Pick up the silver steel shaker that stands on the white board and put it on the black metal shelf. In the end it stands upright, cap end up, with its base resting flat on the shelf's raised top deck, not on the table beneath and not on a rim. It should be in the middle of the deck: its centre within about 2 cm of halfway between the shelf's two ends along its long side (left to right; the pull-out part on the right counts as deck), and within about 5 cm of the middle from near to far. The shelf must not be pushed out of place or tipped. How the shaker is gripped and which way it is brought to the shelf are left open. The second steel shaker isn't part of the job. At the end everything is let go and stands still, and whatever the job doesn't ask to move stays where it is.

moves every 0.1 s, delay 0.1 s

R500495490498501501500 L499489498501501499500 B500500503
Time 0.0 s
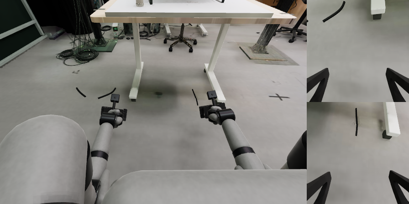C546 R583654387512566575598479502089e573602268 L442657384487566574598520500089e455603266

R502491480495501501500 L500478497
R503489471493502501500 L499470496502502498500
R505489466492503501500 L500469494502503497500
R505495478495502501500 L500483494501503498500
R505494479495502500500 L500482494501503499500
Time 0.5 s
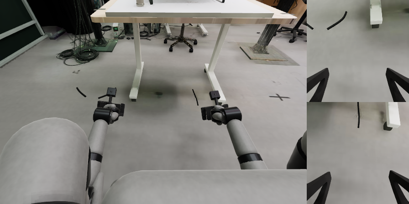C546 R581648377511572569599483502089e575604261 L441643383490563577598518499089e451603263

R505490471493502501500e498505484 L501476492500503497500
R504491480496501500500e497505488 L500480497
R503494480496502501500 L500479498502502499500
R501492472493502502500 L502473494501503498500
R502492480495502501500 L501478496
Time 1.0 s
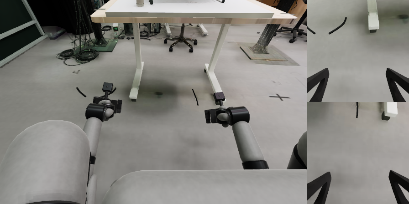C546 R582643365512578562599485501089e575606256 L441633380494562579599516496089e448603260

R502492481495501501500 L501480497501502498500
R502489473493502502500 L501474495501503497500
R503491482496501501500 L500478497502502498500
R502493481496501501500 L501479496501502498500
R502491472493502501500 L502473494501503497500
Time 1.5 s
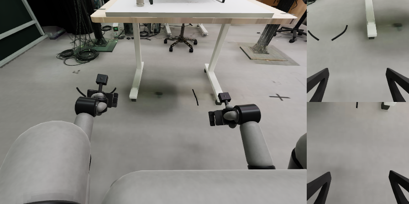C546 R582637355511583555599487500089e575607252 L440620378497559581599514493089e445602258

R502491481496501501500 L501477498502502499500
R502491483496501501500 L502479498501502499500
R502490474493502501500 L502473495501503498500
R506491480495502499500 L501477497502503498500
R505491479496500500500 L501475497501503498500
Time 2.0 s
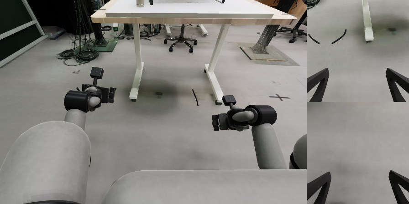C546 R582634344509587548600491498089e578606248 L439609376501557582599512491089e443601257

R503491486496501500500 L503485497
R503488480494502500500 L501475496501502499500
R501489486495501500500 L501481497
R502486481494502501500 L501474496501502498500
R503484475496501502500 L501467495501503497500
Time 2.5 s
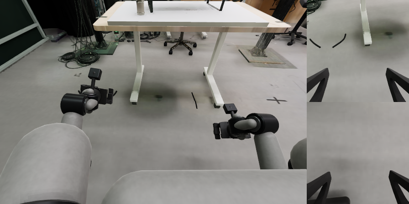C546 R582640336508590543600492498089e578607242 L439610374504555583599510489089e442602255

R502487481495502500500 L501475496
R500493492495501500500 L503487499
R501488487495501501500 L502484496500501499500
R504484477497501501500 L502473494501502498500e492475493
R503487481494502499500 L502476496501502498500e492470492
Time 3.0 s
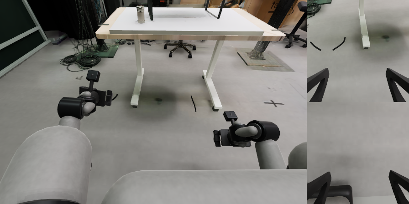C546 R582645329506592538600495496089e577607237 L439610372507554584599508486089e442602252

R502493492495501499500 L499486499
R503488488495501500500 L499482497500501499500
R503484479497501501500 L499473494501502498500
R503487482495502500500 L500476496
R501492492496501499500 L503486500
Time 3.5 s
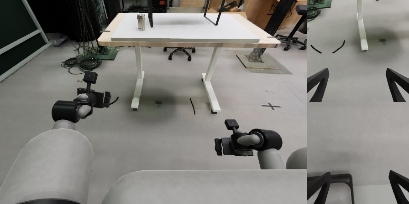C546 R582651321506595532600496495089e576607231 L437609371509551585599507485089e440601249

R502488488496501500500 L503483496499502499500
R503483479494502500500 L502473494500503498500
R502486483495502500500 L501476496
R502485483494502500500 L501473497e493468493
R503481479494502501500 L502469494500502498500e492466493
